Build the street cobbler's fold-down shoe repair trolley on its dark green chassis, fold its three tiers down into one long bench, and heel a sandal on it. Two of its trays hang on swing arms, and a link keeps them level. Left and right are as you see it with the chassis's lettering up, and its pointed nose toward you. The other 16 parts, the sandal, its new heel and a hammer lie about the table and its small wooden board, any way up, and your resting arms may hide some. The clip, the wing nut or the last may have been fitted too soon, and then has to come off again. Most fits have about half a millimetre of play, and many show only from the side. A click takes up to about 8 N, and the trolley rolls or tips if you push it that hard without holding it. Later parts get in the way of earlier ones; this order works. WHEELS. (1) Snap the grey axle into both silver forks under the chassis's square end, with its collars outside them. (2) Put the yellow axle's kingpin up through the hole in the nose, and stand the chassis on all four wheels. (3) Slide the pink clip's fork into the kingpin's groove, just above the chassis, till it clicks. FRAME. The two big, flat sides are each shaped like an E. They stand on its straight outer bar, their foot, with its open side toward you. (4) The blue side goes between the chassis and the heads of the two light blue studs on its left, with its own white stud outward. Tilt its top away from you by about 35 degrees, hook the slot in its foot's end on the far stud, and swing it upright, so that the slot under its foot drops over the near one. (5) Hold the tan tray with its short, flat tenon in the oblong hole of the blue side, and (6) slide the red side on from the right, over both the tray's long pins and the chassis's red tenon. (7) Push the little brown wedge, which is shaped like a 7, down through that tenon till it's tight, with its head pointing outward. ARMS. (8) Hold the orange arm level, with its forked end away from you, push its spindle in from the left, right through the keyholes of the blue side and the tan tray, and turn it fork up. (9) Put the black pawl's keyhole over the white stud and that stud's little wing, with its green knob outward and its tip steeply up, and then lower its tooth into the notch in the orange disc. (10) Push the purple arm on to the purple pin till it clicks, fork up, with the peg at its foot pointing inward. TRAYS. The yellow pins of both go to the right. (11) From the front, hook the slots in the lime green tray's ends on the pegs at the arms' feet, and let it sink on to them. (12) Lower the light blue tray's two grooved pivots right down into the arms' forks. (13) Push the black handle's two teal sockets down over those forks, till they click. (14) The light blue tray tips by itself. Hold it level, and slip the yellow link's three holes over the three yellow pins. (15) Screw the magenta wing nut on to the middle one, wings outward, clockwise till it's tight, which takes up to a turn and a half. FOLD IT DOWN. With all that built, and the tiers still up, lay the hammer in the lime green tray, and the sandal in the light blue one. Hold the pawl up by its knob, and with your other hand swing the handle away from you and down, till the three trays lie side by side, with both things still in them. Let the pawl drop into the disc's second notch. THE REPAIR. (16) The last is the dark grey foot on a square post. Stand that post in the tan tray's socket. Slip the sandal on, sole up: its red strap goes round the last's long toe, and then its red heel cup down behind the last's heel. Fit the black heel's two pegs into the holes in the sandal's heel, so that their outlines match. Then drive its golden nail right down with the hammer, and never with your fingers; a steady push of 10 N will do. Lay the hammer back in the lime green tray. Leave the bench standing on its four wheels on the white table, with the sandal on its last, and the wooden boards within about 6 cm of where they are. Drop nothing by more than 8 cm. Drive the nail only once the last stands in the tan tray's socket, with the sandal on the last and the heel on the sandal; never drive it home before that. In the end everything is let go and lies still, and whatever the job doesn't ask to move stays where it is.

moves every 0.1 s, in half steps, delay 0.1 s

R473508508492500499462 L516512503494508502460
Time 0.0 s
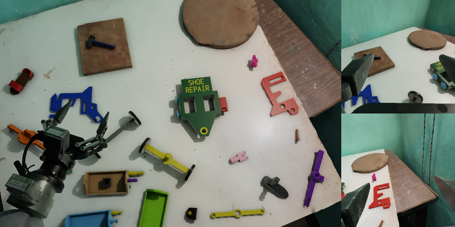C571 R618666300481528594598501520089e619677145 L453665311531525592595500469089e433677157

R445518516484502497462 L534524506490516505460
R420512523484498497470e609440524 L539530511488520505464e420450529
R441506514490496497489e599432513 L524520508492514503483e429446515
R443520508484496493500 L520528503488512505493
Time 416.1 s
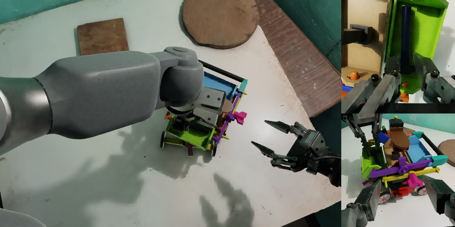C571 R549681299431546556558490581060e670621202 L508701308512599501470505405020e439572268

L498514504
L500510500
L500506498498498502481
L500502500500498502481e512494501
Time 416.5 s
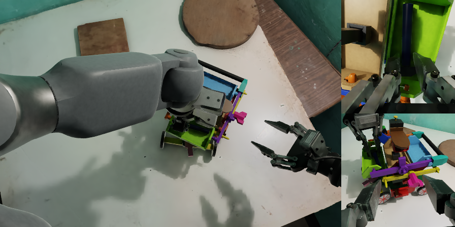C571 R549681299431546556558490581060e670621202 L508702309511599501470505405017e440572269

L500502500500500500488e508494501
L498500500500500500489
L498500500500500500489
L498500500500500500489
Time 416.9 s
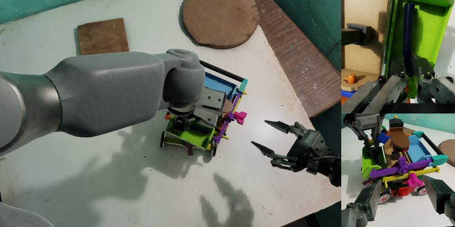C571 R549681299431546556558490581060e670621202 L508703309511599501470505405012e442571269

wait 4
L500490500
L500480500
L502450504496496496490
L506426504492492493490
L509410519489484487490
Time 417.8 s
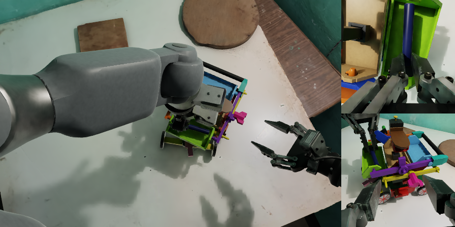C571 R549681299431546556558490581060e670621202 L507696307512599498472502404012e440568266

L509408519483478483490
L506408524483476481490
L508406523481476479490
L508410523481474479490
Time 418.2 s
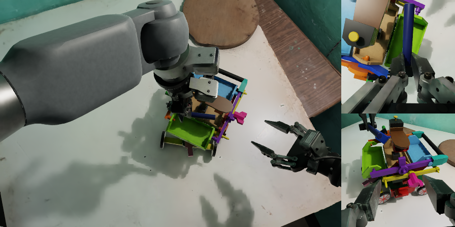C571 R549681299431546556558490581060e670621202 L509678309525596487486491401012e435566261

L506414524481474481490
L507436521481474481490
L507456521481474481490
L503474516479476481490
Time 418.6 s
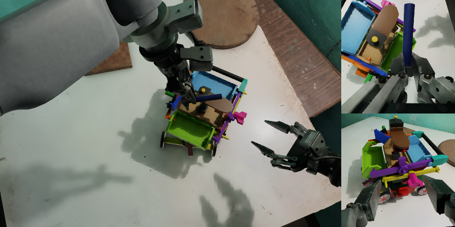C571 R549681299431546556558490581060e670621202 L511663311541589479501477403012e431567259

L505478516479476481490e498508506
L505480516477474480490e500506504
L501484516479476485490
L501490516479476483490
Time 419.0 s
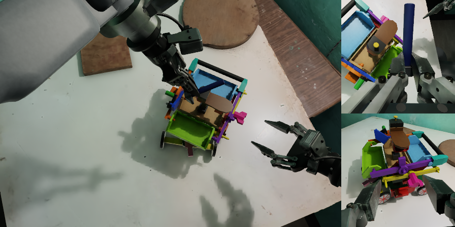C571 R549681299431546556558490581060e670621202 L513658314557578475513461409012e429570259

L503492514477476480490
L503496512477476480490e494514506
L505498512477476480490e496508504
L501502512479476485490
